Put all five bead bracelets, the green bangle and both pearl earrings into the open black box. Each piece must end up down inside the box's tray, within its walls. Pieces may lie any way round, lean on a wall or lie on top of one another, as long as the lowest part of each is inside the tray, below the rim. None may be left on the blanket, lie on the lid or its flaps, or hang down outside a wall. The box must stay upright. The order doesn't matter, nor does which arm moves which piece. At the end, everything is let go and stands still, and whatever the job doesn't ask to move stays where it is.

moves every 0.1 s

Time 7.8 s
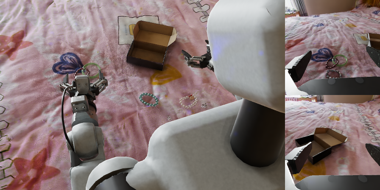C557 R547719442454529584587499549101e619709295 L451714411485526595599501516101e481709250

L499509501493500499487
L497517501486500498487
L497515504484500498477e473501521
L497515505483500498484e439489520
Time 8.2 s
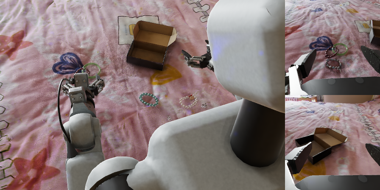C557 R547719442454529584587499549101e619709295 L450722411485546588599500517081e472707256

L498516505483501498477
L497518504482501499484
L496523502480502500477e398438541
L495523502480502500484e422441547
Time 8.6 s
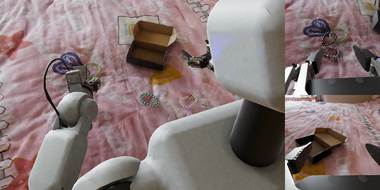C557 R547719442454529584587499549101e619709295 L450731411489568573599498516056e435691267

L493511503489501502490
L496508504492501501484
L499513501489500499486e477472528
L493510503490500500490e477469530
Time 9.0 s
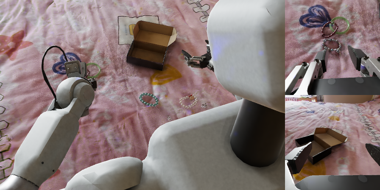C557 R547719442454529584587499549101e619709295 L449736412491578562599499516038e423679279

L494506504494500501500
L495506502495500501488
L499507501494500499489e490482518
L497507501493500500492e488478520
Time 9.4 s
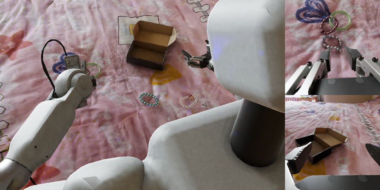C557 R547719442454529584587499549101e619709295 L449739412492583555599499516028e419672286

L494506502494500501500
L497506502494500500500
L498504501496500500500e495487511
L498500502e496491505
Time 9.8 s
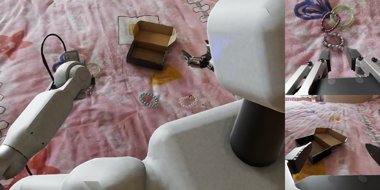C557 R547719442454529584587499549101e619709295 L448741412492587549599501516027e417667291

hold
hold
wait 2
L493503508500504501500
L488506517500508502500
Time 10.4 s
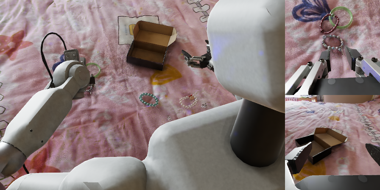C557 R547719442454529584587499549101e619709295 L448741414493587549599500513027e416666292

L480509524500510504500
L477511527500511504500
L480510523500509504500
L480510524500509504500
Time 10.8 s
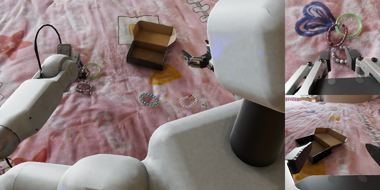C557 R547719442454529584587499549101e619709295 L440745425497586551600506496027e414657301

L484511525499511503500e502482527
L482511523499509503500e502479528
L484506515500505504500
L492509508500502502500
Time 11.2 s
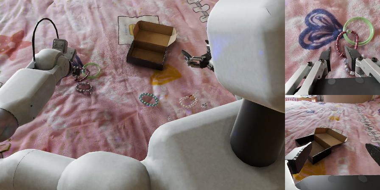C557 R547719442454529584587499549101e619709295 L435749432500586551599509486027e415652309

L498512507
L499513506e504491515
L499513504499501501500e503488515
L497509503
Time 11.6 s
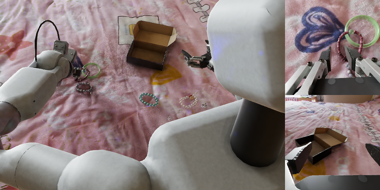C557 R547719442454529584587499549101e619709295 L434753434500586551598509485027e416650314

L499506503
L500507502
L501508502e502494509
L502510501e503492510
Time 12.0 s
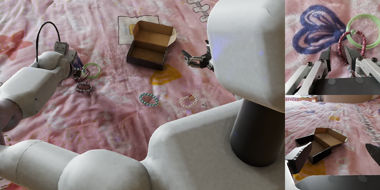C557 R547719442454529584587499549101e619709295 L434755435500586551598509485027e417650316

L500506501
L501502501
L501502499
L501502499
L501502499
L501502499
L501502499
L500502499
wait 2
L500502499
hold
L500502499
L500502499
L500502499500500500492
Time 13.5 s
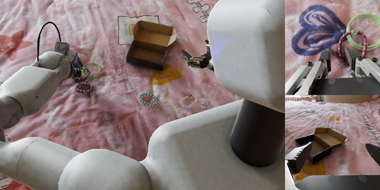C557 R547719442454529584587499549101e619709295 L434756436500586551598510484026e418649317

L500502499500500500492
L500501499500500500484
L498501499500500500486
L496501499500500501488
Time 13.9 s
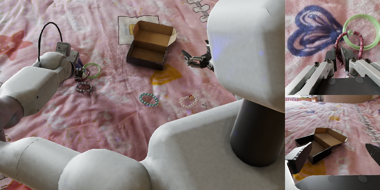C557 R547719442454529584587499549101e619709295 L435757436501586551598509484009e418649318

L494501499500499501491
L500501499500500500494
L501500499500500500494
L501500499500500500495
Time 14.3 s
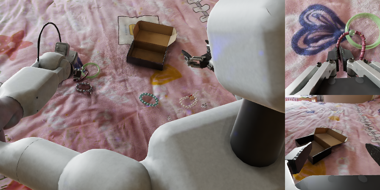C557 R547719442454529584587499549101e619709295 L434757436499586551598510484006e418649317

L501500499500500499495
L501493500
L501486500
L504471503
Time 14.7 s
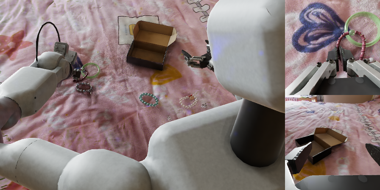C557 R547719442454529584587499549101e619709295 L434756434500587550598509484006e417648316

L507459507e494475500
L511457509e496473503
L511462507
L507478504
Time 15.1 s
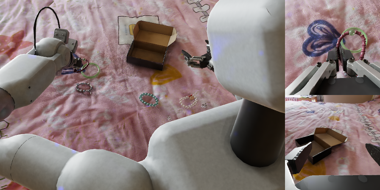C557 R547719442454529584587499549101e619709295 L437741436500586550598509484006e415640316

L504490504
L501496502
L501497502
L501497502
L500497502
L500497502
L500497502
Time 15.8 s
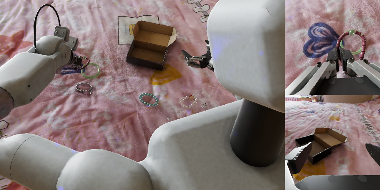C557 R547719442454529584587499549101e619709295 L437740437500586551598509484006e415639316

L501498501
hold
hold
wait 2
L510500504
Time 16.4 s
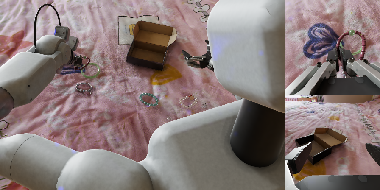C557 R547719442454529584587499549101e619709295 L438739437500586551598509485006e415639317

L520499507
L534499510
L538501510e512493524
L535501509e513489524
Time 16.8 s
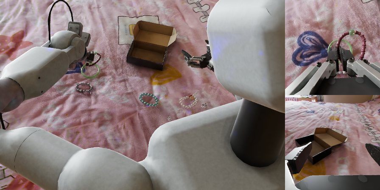C557 R547719442454529584587499549101e619709295 L450738441500586551599508485006e419638323

L531500509
L532500510499501502495
L534500510
L535499510e516493523
